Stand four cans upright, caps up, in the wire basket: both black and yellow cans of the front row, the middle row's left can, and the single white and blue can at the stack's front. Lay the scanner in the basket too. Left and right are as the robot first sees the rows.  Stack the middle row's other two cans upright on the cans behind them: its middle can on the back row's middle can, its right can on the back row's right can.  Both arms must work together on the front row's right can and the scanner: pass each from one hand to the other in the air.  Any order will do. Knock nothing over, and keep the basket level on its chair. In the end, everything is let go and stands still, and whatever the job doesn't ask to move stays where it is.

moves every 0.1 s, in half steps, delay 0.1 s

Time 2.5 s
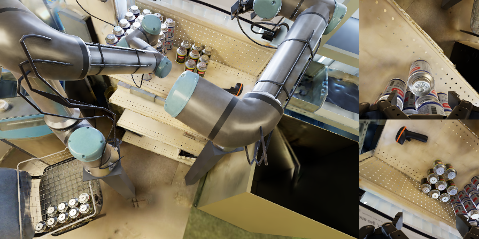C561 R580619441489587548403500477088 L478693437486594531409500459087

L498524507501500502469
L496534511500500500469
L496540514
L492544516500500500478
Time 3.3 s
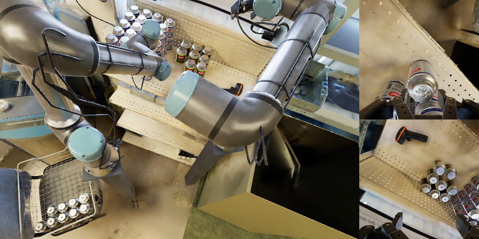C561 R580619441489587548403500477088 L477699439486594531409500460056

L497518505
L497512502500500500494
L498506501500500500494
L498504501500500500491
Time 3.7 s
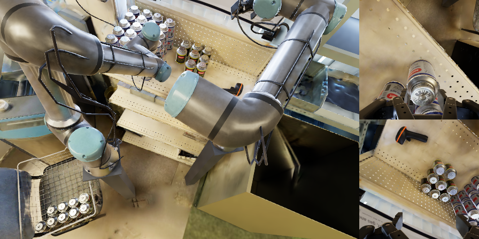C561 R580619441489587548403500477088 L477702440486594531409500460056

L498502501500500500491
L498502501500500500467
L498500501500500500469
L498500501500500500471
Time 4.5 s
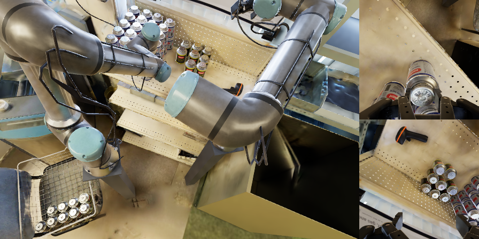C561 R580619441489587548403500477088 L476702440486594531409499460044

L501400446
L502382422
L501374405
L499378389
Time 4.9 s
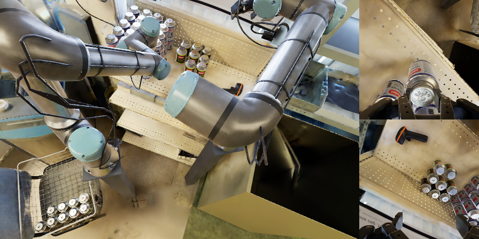C561 R580619441489587548403500477088 L477690433486594531409500460044

L500380380
L499384373
L498388369
L499400379
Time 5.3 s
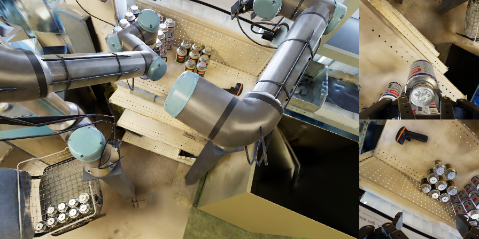C561 R580619441489587548403500477088 L477676419486594531409500460044

L497414390
L498438423
L499460450
L499476473
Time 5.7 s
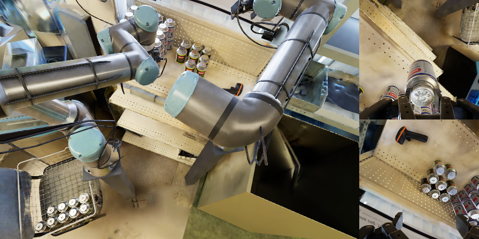C561 R580619441489587548403500477088 L477667406486594531409499460044

L500486487
L501492494
L500494497
L500496500
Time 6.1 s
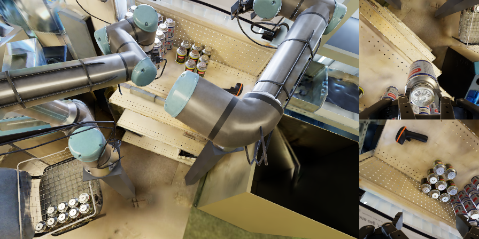C561 R580619441489587548403500477088 L477665405486594531409499460044

L500496500
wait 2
L495502504
L481512512497498500490
L457532523496496501490
L425556534491494502490
L389582544488492504490
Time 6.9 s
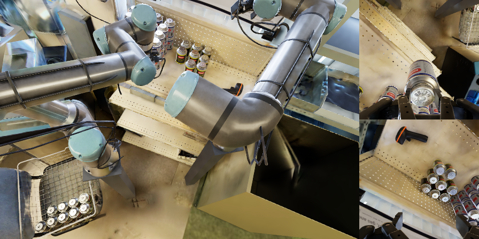C561 R580619441489587548403500477088 L474667407486594530409499459044

L353604547485492504490
L317622545481490502490
L285638534480488500490
L324610522483490501490
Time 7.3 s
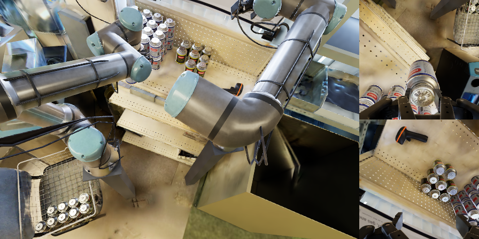C561 R580619441489587548403500477088 L459678412483596525410496456044

L306620505483490498490
L286628483483490495490
L326604479488492497490
L301616458486490496490
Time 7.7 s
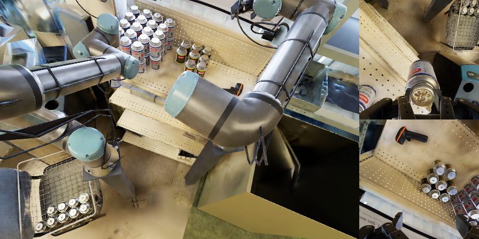C561 R580619441489587548403500477088 L435692414483597517412493453044

L285624430487490493490
L326598438489492493490
L311608409490490490490
L307612382491490489490
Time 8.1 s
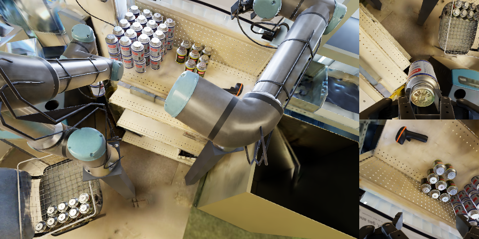C561 R580619441489587548403500477088 L411706408485598511414492450044

L348590401494492492490
L345594375494492489490
L352594357497492490490
L354596335497490490490
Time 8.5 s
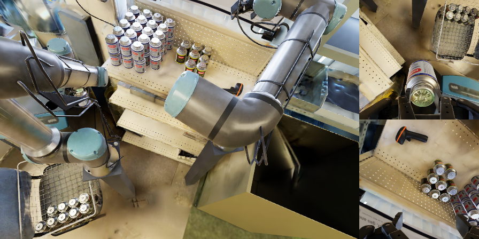C561 R580619441489587548403500477088 L389719393489599507416494446044

L367592322499490488490
L390582325500490490490
L414570339501492492490
L438554366502494493490
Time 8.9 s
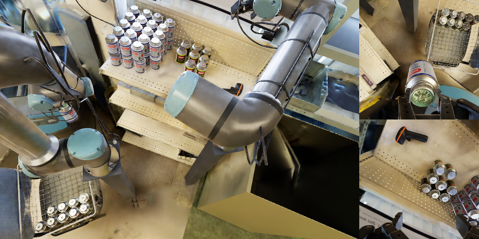C561 R580619441489587548403500477088 L373729373493600506418498443044

L459540400502496496490
L476526435
L487514461
L494508479
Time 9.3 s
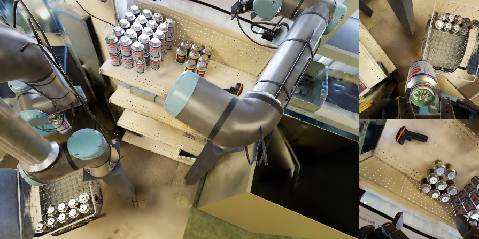C561 R580619441489587548403500477088 L368734362494600507419499442044

L497504490
L499502496
L500502497
hold
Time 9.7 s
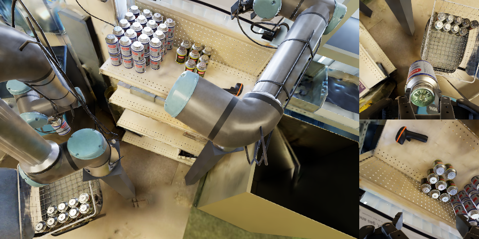C561 R580619441489587548403500477088 L368734361494600507419500442044

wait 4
L497504500
L487508503502500499490
L470516511
L448528518503498498490
L426542523504496499490
L403560523506496498490
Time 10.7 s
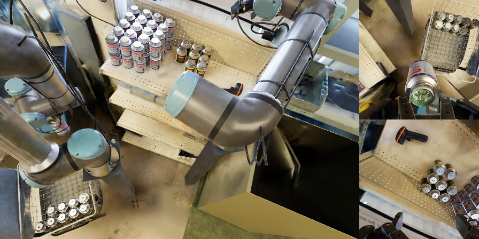C561 R580619441489587548403500477088 L364737362495600508419501441044

L380582519507494499490
L361606511510494500490
L344630496510494500490
L332658474511494501490
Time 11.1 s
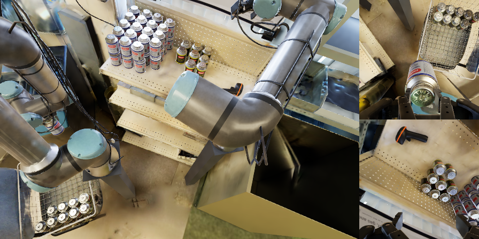C561 R580619441489587548403500477088 L349747364496599511420503439044

L328686450512494503490
L369650453510496503490
L371670431508494504490
L380692406509494505490
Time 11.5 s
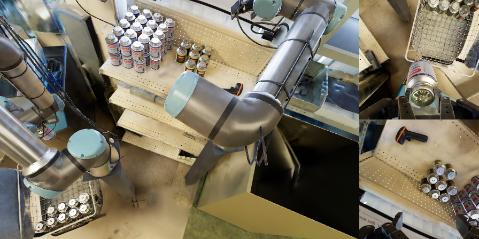C561 R580619441489587548403500477088 L331767359495599515422505438044

L383726378511494507490
L411684394509496505490
L428704373508494507490
L448720353509494508490
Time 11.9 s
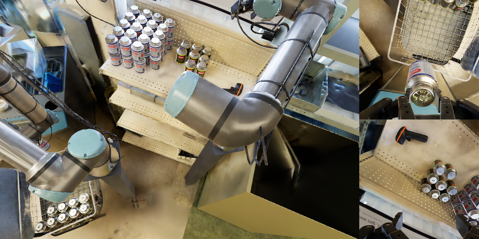C561 R580619441489587548403500477088 L319788348492598518423506436044

L464678380506496508490
L484700360506494508490
L508714346507494509490
L513670375506496508490
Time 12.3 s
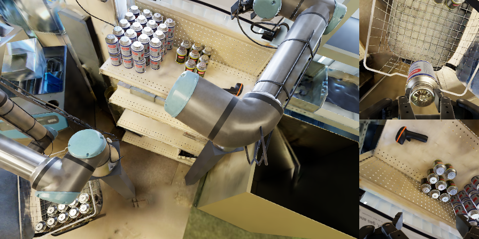C561 R580619441489587548403500477088 L314815330488597521425505435044

L533686362505496509490
L558690357506496511490
L580702350504494512490
L571658383505496509490
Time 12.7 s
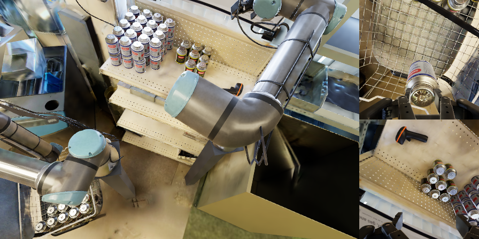C561 R580619441489587548403500477088 L318838313484596523426504433044

L586654389503496510490
L596642399502496509490
L603636404502496509490
L604624415502496509490
